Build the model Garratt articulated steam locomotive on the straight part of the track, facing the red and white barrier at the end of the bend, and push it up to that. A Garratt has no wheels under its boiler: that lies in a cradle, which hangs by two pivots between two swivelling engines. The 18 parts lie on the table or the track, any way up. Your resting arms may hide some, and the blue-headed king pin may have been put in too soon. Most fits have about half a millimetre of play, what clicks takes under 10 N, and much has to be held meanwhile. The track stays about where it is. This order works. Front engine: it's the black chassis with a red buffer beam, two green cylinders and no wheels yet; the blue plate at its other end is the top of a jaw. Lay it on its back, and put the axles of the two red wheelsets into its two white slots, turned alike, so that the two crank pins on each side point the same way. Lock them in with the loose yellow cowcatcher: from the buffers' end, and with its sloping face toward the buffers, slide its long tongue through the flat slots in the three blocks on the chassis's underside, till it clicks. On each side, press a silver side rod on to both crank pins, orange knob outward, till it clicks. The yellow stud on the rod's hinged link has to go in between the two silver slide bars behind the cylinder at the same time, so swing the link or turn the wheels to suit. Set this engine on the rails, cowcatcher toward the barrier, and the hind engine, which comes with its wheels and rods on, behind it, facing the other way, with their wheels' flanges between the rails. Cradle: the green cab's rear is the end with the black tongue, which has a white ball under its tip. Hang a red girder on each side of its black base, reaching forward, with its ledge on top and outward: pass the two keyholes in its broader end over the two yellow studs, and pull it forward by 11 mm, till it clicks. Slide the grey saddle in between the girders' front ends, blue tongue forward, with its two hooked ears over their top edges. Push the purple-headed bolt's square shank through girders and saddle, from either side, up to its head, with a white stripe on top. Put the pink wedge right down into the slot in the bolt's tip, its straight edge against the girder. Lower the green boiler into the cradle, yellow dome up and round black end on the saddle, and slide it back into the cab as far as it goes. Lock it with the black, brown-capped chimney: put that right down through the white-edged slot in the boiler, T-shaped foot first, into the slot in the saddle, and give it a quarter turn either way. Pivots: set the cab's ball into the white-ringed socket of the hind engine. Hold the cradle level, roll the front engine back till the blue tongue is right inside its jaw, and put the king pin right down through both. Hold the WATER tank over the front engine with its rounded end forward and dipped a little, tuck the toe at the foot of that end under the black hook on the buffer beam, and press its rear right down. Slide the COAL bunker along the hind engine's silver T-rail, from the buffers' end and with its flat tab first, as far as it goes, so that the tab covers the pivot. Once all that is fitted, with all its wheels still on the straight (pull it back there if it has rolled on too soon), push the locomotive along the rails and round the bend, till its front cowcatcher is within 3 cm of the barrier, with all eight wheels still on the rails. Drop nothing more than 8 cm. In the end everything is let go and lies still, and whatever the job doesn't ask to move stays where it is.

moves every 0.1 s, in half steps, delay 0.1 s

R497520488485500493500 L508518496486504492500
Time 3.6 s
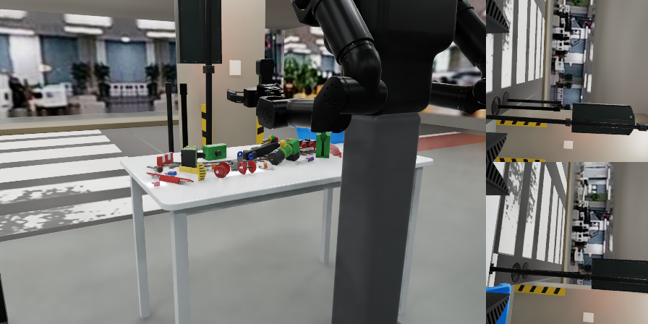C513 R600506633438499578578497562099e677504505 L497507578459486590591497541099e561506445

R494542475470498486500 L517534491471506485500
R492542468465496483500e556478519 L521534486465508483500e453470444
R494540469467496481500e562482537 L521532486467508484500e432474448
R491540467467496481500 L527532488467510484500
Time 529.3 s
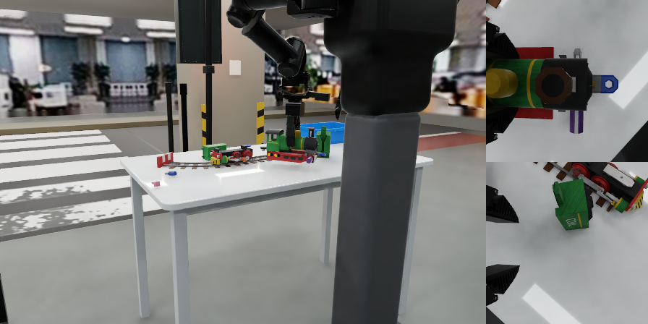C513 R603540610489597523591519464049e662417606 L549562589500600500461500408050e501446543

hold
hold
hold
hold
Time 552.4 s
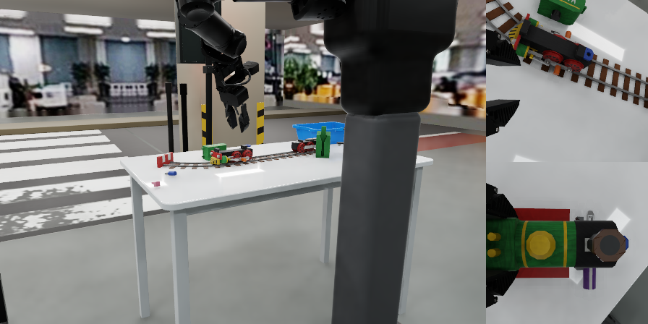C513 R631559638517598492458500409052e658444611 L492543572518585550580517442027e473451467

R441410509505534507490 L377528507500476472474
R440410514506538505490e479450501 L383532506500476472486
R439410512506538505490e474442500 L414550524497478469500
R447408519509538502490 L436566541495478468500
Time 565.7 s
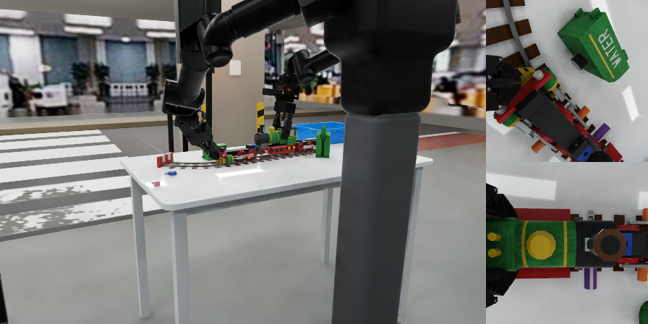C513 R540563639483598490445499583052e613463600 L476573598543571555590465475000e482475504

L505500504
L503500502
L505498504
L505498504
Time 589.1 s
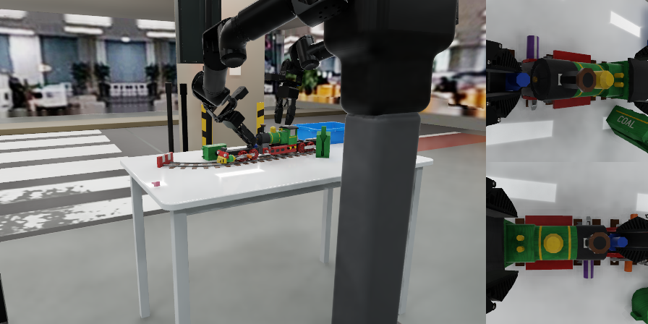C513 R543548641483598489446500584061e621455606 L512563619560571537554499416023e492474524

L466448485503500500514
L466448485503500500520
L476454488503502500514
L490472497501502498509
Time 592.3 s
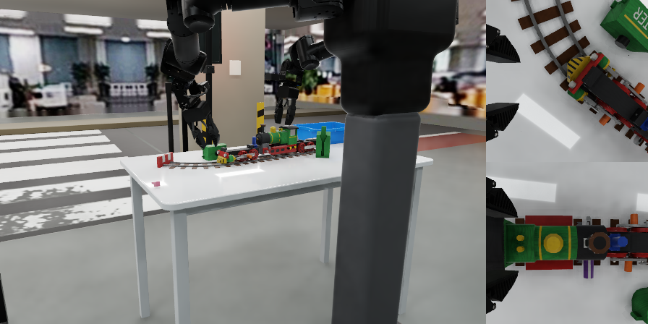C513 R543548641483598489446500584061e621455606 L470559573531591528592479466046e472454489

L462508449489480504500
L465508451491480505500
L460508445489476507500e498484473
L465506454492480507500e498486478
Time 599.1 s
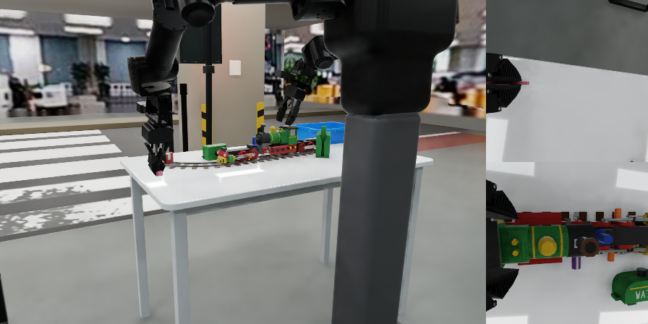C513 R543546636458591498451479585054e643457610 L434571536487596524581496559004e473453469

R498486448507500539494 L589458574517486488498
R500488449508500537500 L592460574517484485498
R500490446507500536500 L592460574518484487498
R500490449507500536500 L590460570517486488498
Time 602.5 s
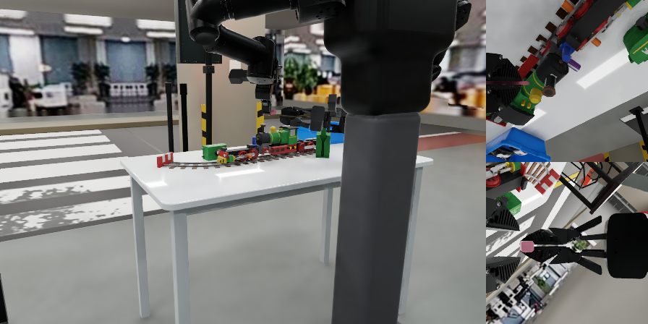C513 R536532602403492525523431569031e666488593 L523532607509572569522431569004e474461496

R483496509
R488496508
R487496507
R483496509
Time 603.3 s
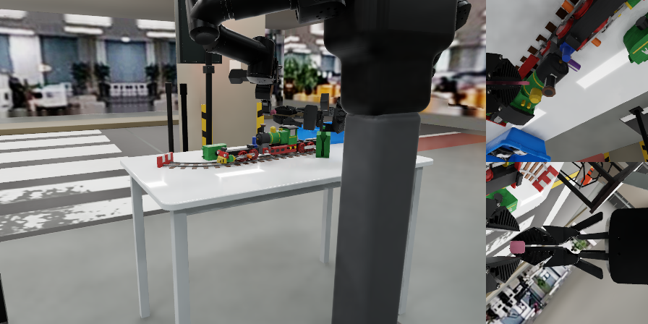C513 R530531603403492525523431569031e662489593 L523532607509572569522431569004e474461496

R495496506
R498498506
R499498504
R499498504
R499498504
R499498502
R499498502
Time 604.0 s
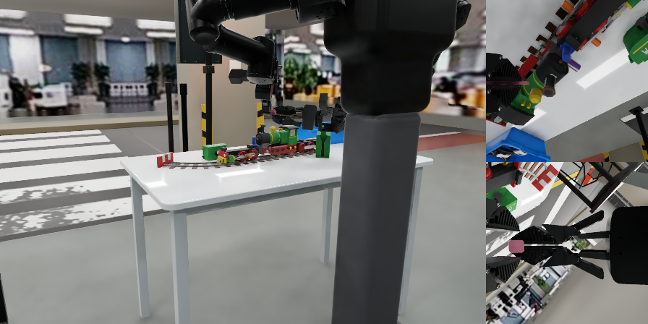C513 R530531604403492525523431569031e661489593 L523532607509572569522431569004e474461496

R499498502500500500470
R500498500500500500470
R500500500500500500479
R501500498500500500488
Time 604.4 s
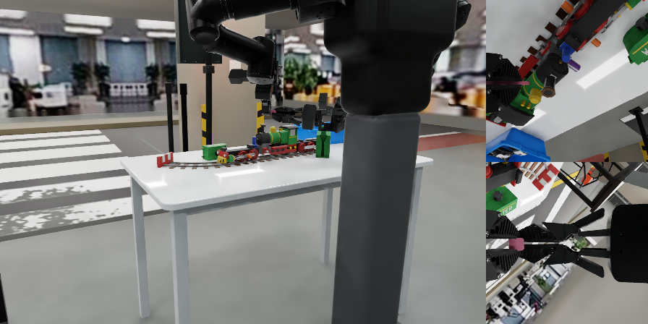C513 R529531604403492525523431568013e661489593 L523532607509572569522431569004e474461496

R501500498500500500488
R501500498500500500488
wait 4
L500500500500500500514
L500500500500500500514
L500500500500500500511
L500500500500500500505
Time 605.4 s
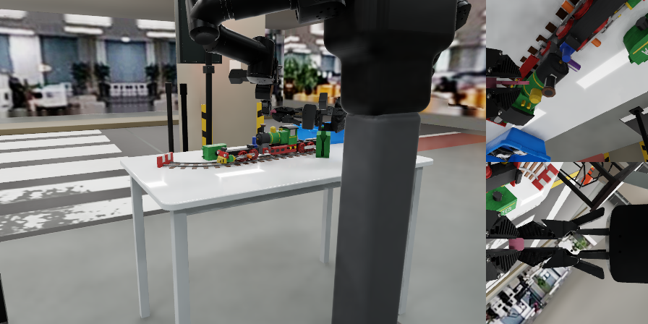C513 R529531604403492525523431568013e661489593 L523532607509572569522431569013e474461496

hold
hold
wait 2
L498478478500500500509
L494454457500500500509
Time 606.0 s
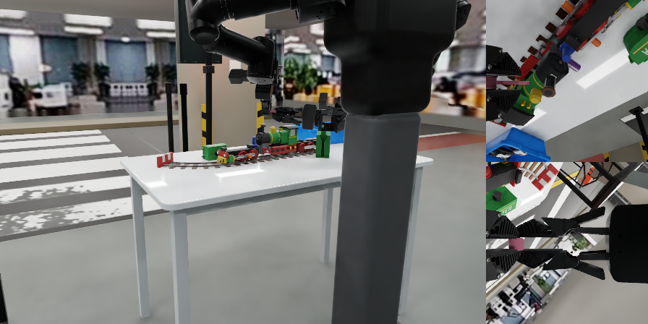C513 R529531604403492525523431568013e661489593 L523532606510572569522431569016e474461495

L493450454500500500529
L497454462500500500525
L499474479500500500518
L499490494500500500508
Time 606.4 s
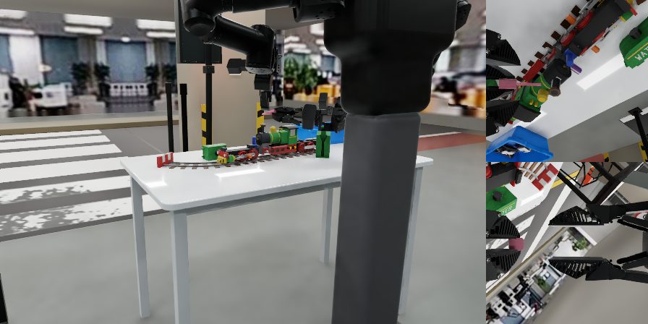C513 R529531604403492525523431568013e661489593 L522523598509572569521431569041e472457487

hold
hold
hold
R503506502485508493490 L470506476499506514500
R509510505473514486490 L439512454497512529500
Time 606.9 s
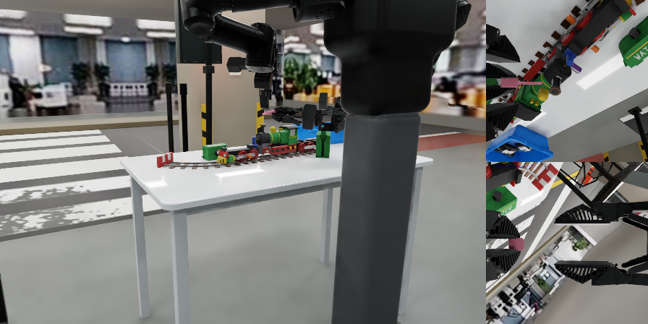C513 R530531605404494527524432569013e662489593 L521522597509572569524431569046e472456484

R509506495468514485490 L425520440494514533500
R508502496467514487490 L429520441494514533500
R507502495467514487490 L425520443495514532500
R508502496467514487490 L425522443494514533500
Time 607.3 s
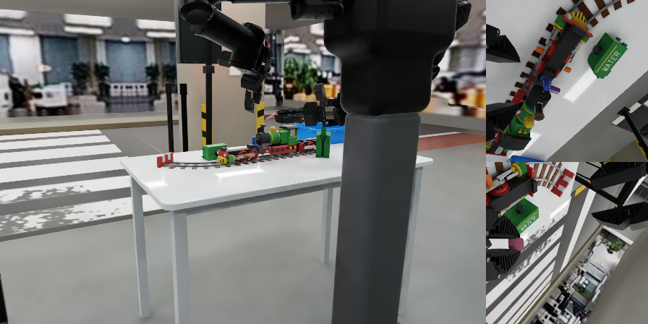C513 R532534606408512537525447581013e666487593 L507525586498574567547441566046e472452471

R508504496466516485490 L423520443495512535500
R508506499464518484490 L428520443495512532500
R504502501466518485490 L456514462496506517500
R501502506467518487490 L487506487
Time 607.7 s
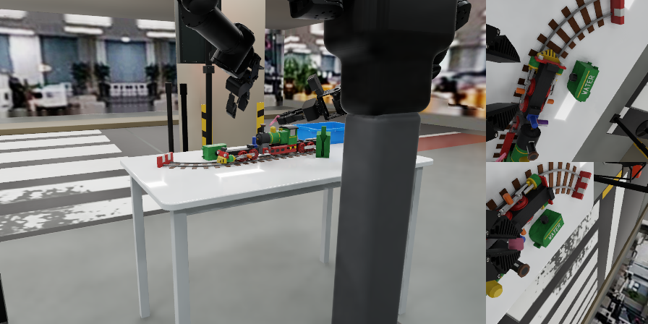C513 R535538606416534543531466589013e667486594 L492528575487575565564456563046e475449459

R494502508470520489490
R491504508473520489490
R488508508475520490490e461500510
R488510516478522490490e458500510
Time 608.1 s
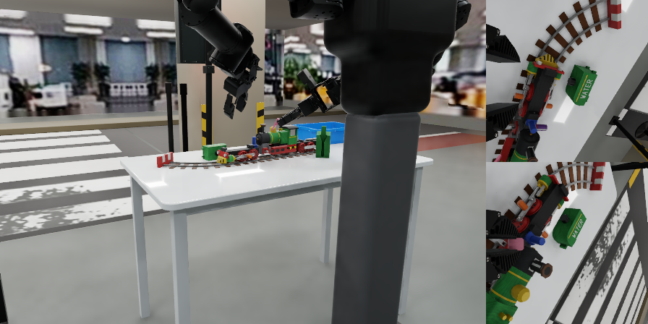C513 R535541607427552545542483589013e662486595 L492529575486575565565457563046e475449457

R485514519480522489490
R482518516482522491490
R479522519480526489490
R478526521479528488490
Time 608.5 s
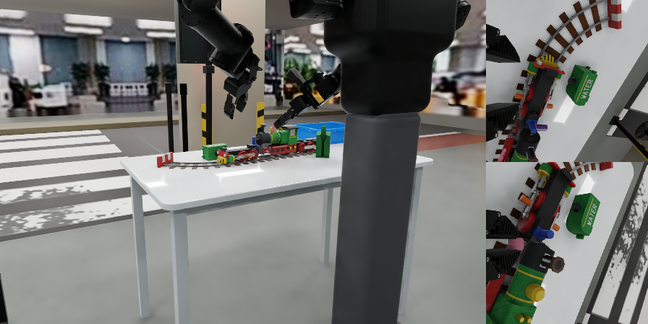C513 R533546611442566547558493581013e651488595 L492529575486575565565457563046e476449457

R477526522477530487490
R480528522477530487490
R478528521479530488490
R478528524477530487490
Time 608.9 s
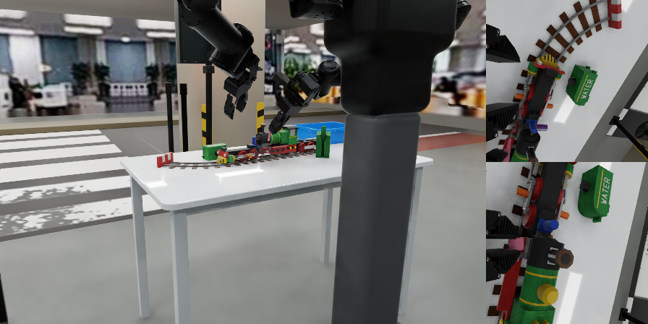C513 R529551614458578546572498569013e640490593 L492529575486575565565457563046e476449457

R481522521480526489490
R485514522486520492490
R491510511491512495490e471484505
R492504507496508499490e483484509
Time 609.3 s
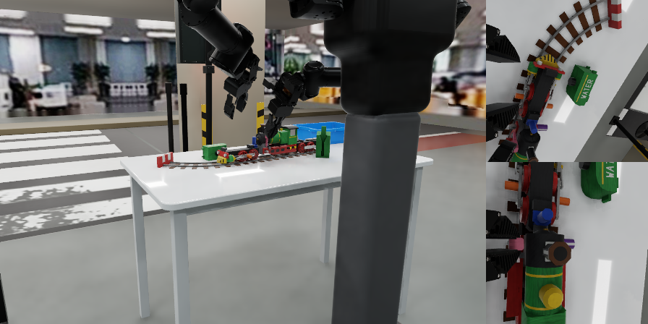C513 R526556617471586542583500556013e629490591 L492529575486575565565457563046e476449457

R496500505
R496500499
R495498496
R495498496
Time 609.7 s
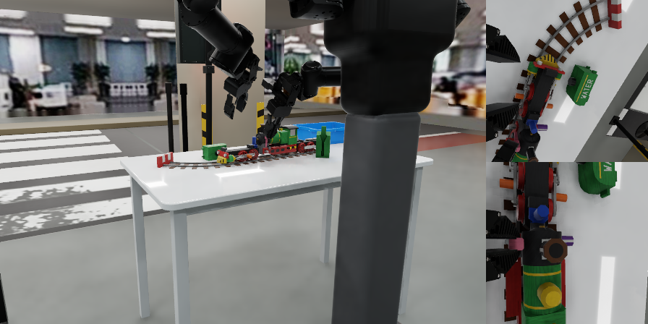C513 R526557618473587542584500554013e627489592 L492529575486575565565457563046e476449457

R495496496
R495498496
R497498498
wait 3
R498504499
R500508500503500500490
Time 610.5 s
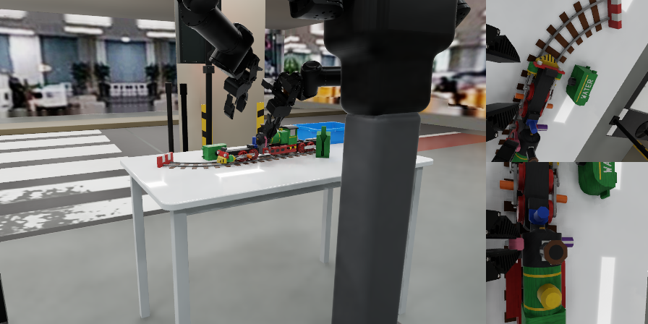C513 R526556618472587541584501554013e627489592 L492529575486575565565457563046e476449457

R502512501
R503516500504502498490
R503516500506502499490
R504516498
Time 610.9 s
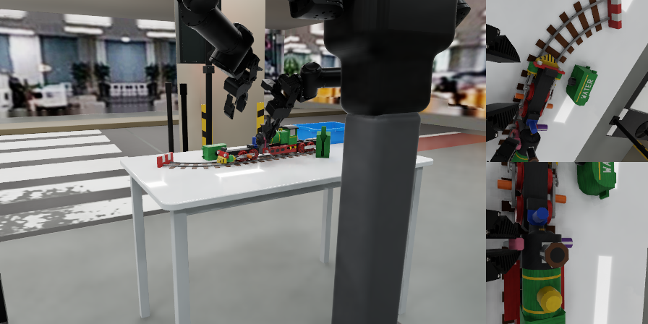C513 R525558618472585545584499554014e626489591 L492529575486575565565457563046e476449457

R507514498e502496504
R507512498e503494505
R508512499
R508512499
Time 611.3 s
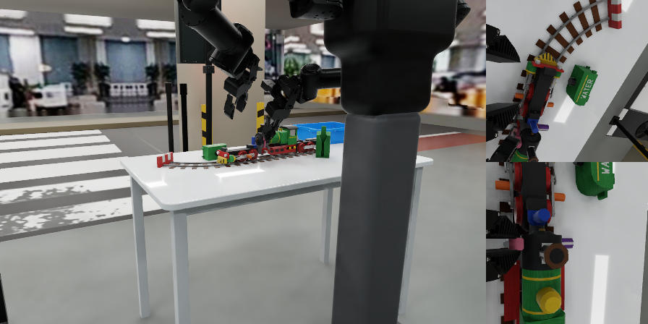C513 R524558618472585545584499554014e626489591 L492529575486575565565457563046e476449457

R508510499
R508510499
R508512499
R508512499
R508510499
R508510499
R508512499
R508512499
R508510499
R508510499
R508512499
R508512499
R508510499
R507510501
R506510502
R506510502
R507512501
R507512501
R507510501
R507512501
R507512501
R507512501
R507512501
R509510502
R509510502
R509512502
R509512502
R509510502
R509510502
R509510502
R509512502
R509512502
R509510502
R509510502
R509512502
R509512502
R509510502
R509510502
R509512502
R509512502
R509510502
R509510502
R509512502
R509512502
R509510502
R509510502
R509510502
R509512502
R509512502
R509510502
R509510502
R509514502
R509518502
R509520502
R509522502
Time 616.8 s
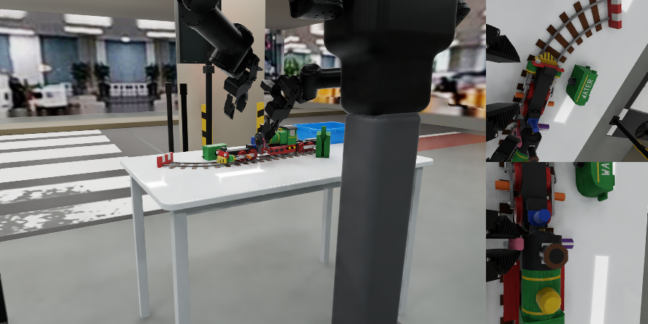C513 R524558618472585545584499554014e626488591 L492529575486575565565457563046e476449457

R510526503
R510530503
R512532502
R512534502
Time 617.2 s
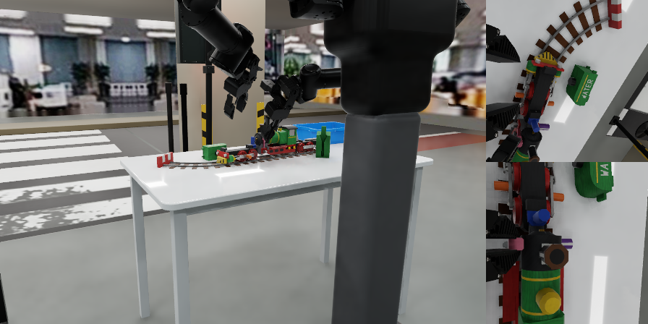C513 R524558618471584545584500554014e625488591 L492529575486575565565457563046e476449457

R512536502e498496503
R512536502e496496502
R510536503
R510534503
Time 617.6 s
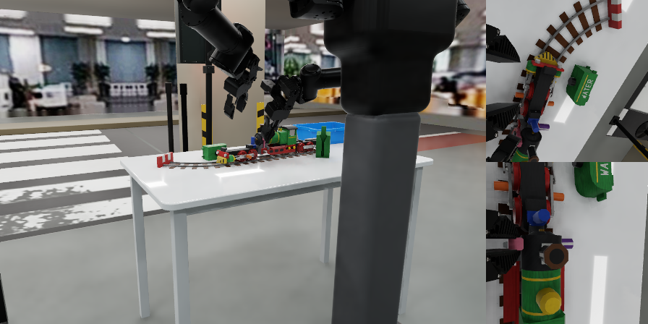C513 R524558618471584546584500554014e625487592 L492529575486575565565457563046e476449457

R510534503
R510534503
R510534503
R510534503
R510534503
R510534503
R510534503
R510534503
R510534503
R510534503
R510534503
R510534503
R510534503
R510528503
R510524503
R510518503
R510514503
R512510504
R513508503
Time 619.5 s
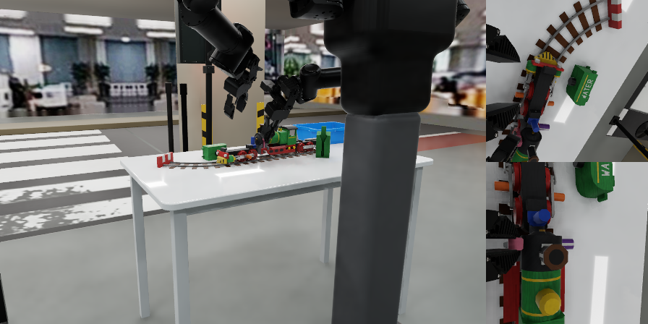C513 R524558618471584545584500554014e625487592 L492529575486575565565457563046e476449457

R513508503
R510506503
R509506502e499492507
R509506502e501492506
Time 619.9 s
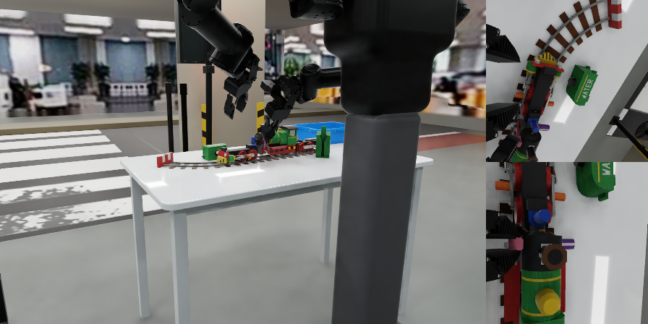C513 R524558618472585545584500554014e625487593 L492529575487575565565457563046e476449457

R507506503
R507506503
R507506503
R506506502
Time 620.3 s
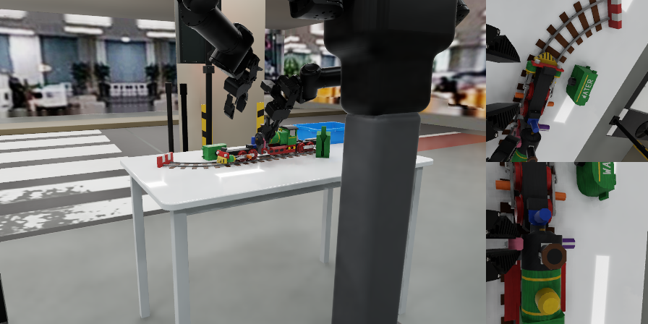C513 R524558618472585545584499554013e625486593 L492529575487575565565457563046e476449457

R504504501
R504504501
R504506501
R504504501
R504504501
R504506501
R504506501
R504504501
R504504501
R503506500501502498490
R504508498503502500490
R504508498
R504508498
R504508498
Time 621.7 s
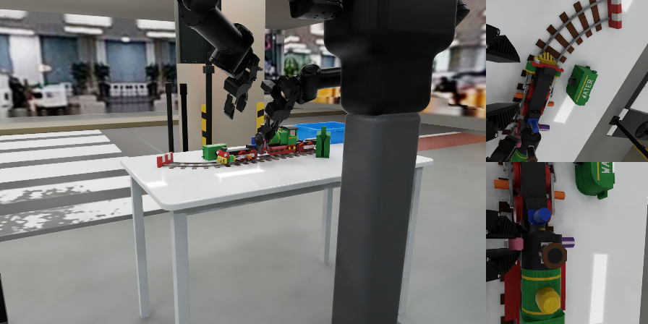C513 R524558618472584546585499553013e625487593 L492529575487575565565457563046e476449457

R504508498
R504508498
R504508498
R504508498
R504508498
R504508498
R504508498
R504508498
R504508498
R504508498
R504508498
R504508498
R504508498
R504508498
R504508498
R504508498
R504508498
R504508498
R504508498
R504508498
R504508498
R504508498
R504508498
R504508498
R504508498
R504508498
R504508498
R504508498
R504508498
R504508498
R504508498
R504508498
R504508498
R504506498
R504506498497500498490
R503506500
R501506498
R502508497
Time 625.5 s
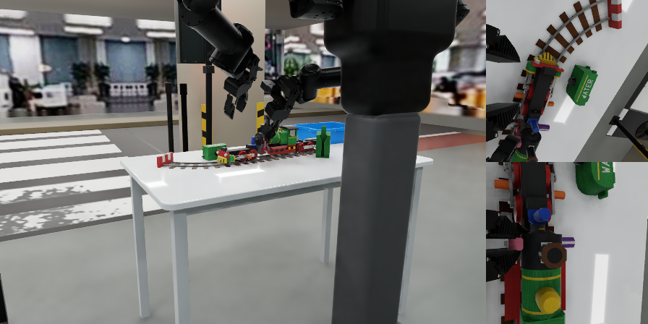C513 R524558618472585546585499553013e625486593 L492529575487575565565457563046e476449457

R504508498
R504506498
R504506498
R504508498
R504508498
R504506498
R504506498
R504508498
R504508498
R504506498
R504506498
R504508498
R504508498
R504506498
R504510498
R504514498
R504516498
R504520498
R504522498
R504526498
R504526498
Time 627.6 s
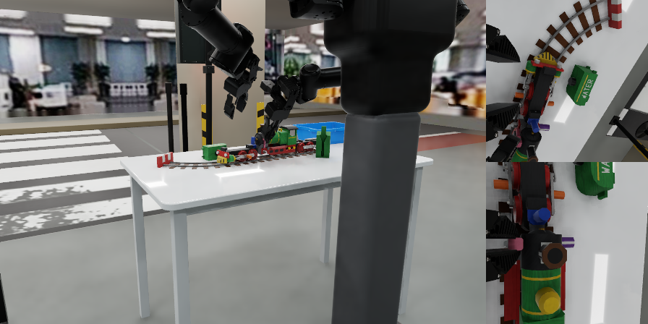C513 R524559618472584546585499553014e625486593 L492529575487575565565457563046e476449457

R504528498
R504528498
R504528498
R504528498
R504528498
R504528498
R504528498
R504528498
R504526498
R504526498
R504526498
R504526498
R505526497
R505526497
R505526497
R505526497
R505520497
R505514497
R505508497
R505502497
R505500497
R504496498
R504494498
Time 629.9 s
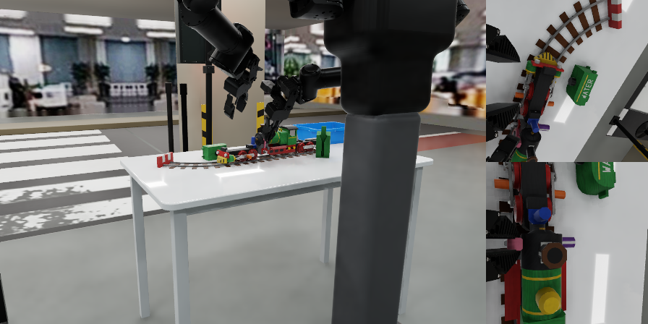C513 R525559618473585545585499553013e625486593 L492529575487575565565457563046e476449457

R497490500
R496490499
R494490501e497486510
R494492501e497486510
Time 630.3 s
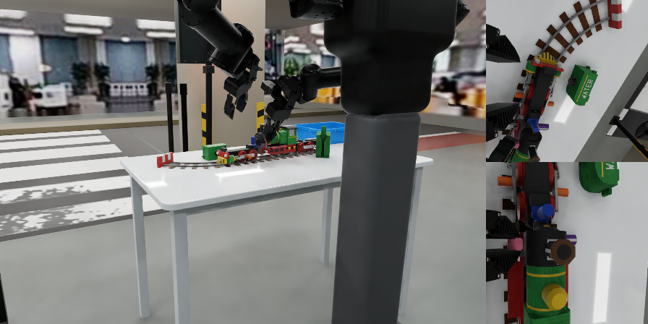C513 R526559617474585545585498553013e625486593 L492529575487575565565457563046e476449457

R495492503
R496494499
R496494499
R496494499
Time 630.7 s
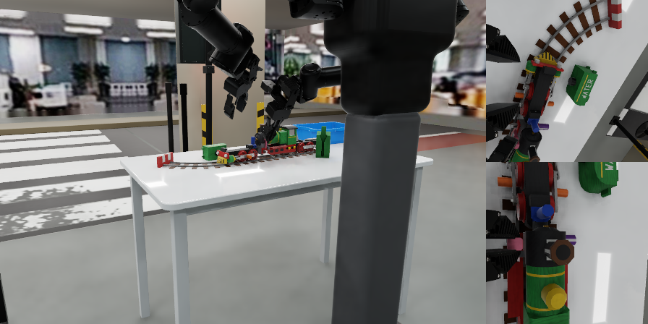C513 R525558618474585545585498553014e625485594 L492529575487575565565457563046e476449457

R497498500
hold
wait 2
R500504500
R498510499
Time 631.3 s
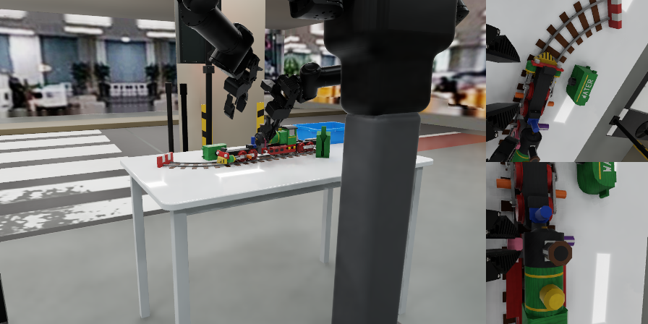C513 R525558618473585545585499553014e625485594 L492529575487575565565457563046e476449457

R500512500
R500512500
R500510500
R500506500
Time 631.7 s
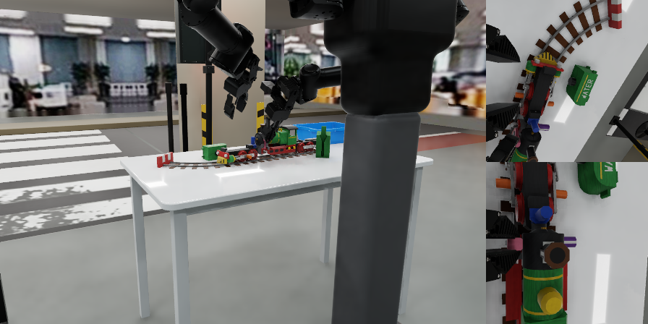C513 R525559618473585545585499553014e625485594 L492529575487575565565457563046e476449457

R502504501
hold
hold
hold
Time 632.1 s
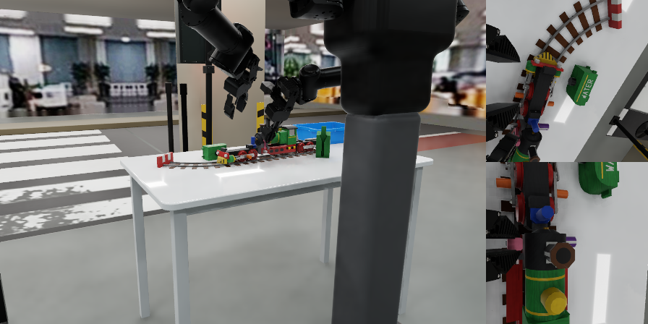C513 R525560618473585545585499553014e624485594 L492529575487575565565457563046e476449457

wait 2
R500504500
R500506500
R500508500
R500508500
R501506498
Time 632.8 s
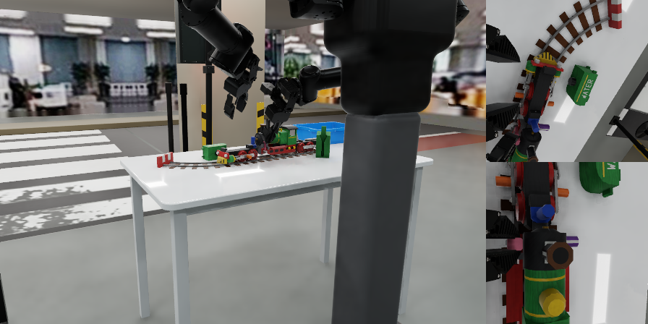C513 R525561618473585545585499553014e624486593 L492529575487575565565457563046e476449457

R501506498
R501506498
R500504500
hold
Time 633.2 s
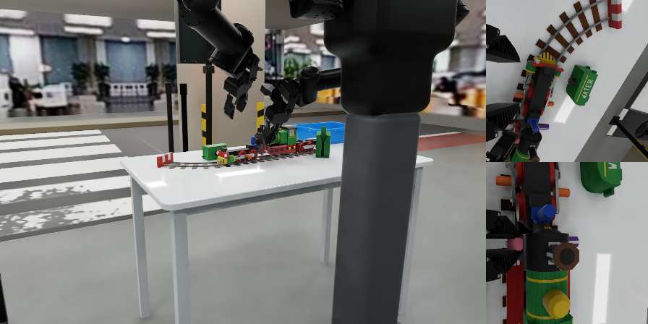C513 R525562618473585545585499553014e624486593 L492529575487575565565457563046e476449457

hold
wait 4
R500506500498500499507
R499510502497500498500
R500510503496500499500
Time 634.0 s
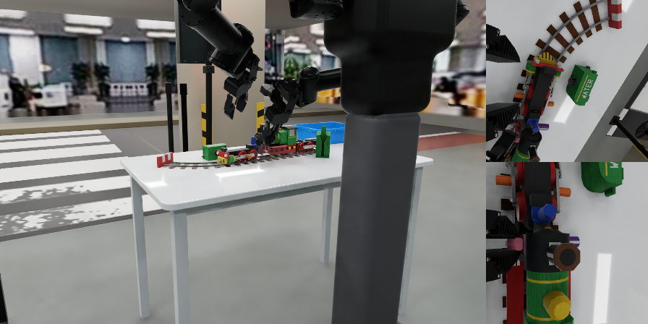C513 R525563618474586545585498553014e624486593 L492529575487575565565457563046e476449457

R499510504496500499500
R498508503
R499506502497500498500
R499506502
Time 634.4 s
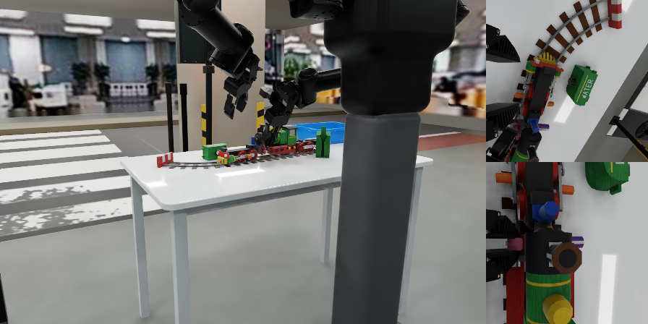C513 R525565618474587542585499553014e623486592 L492529575487575565565457563046e476449457

R499504502
R499504502
R499506502
R500508503
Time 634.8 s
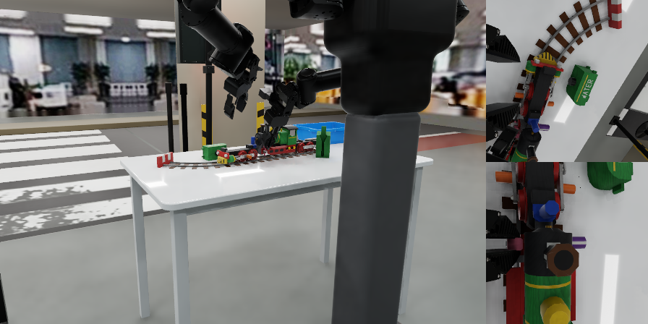C513 R524566618475587542585499553014e622486592 L492529575487575565565457563046e476449457

R500508503
R500510503
R500510503
R502508501
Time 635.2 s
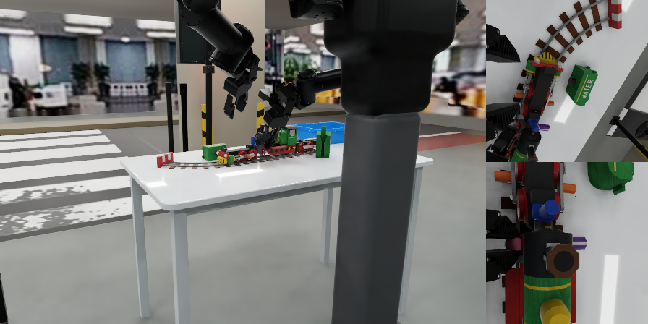C513 R524567618475587542584499554014e621486592 L492529575487575565565457563046e476449457

R502506501
R502504501
R502504501
R502504501
R502504501
R502504501
R502504501
R503504500
R503504500
R502504501
R503504500
R503504500
R503504500
R503504500
R500502500500500500490
R500500500
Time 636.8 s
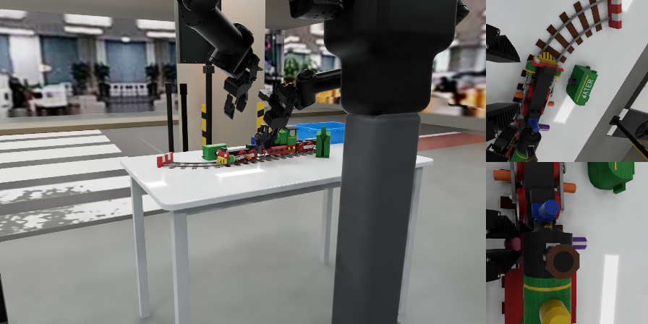C513 R524568618475587542585499553014e621486592 L492529575487575565565457563046e476449457

R500500500500500500514
R500500500500500500509
R500500500500500500507
hold
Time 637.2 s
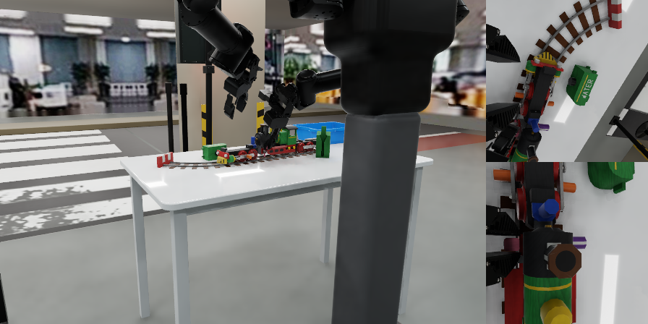C513 R524568618475587542585499553021e621486592 L492529575487575565565457563046e476449457

hold
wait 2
R504488495
R506478489
R509460482500500500517
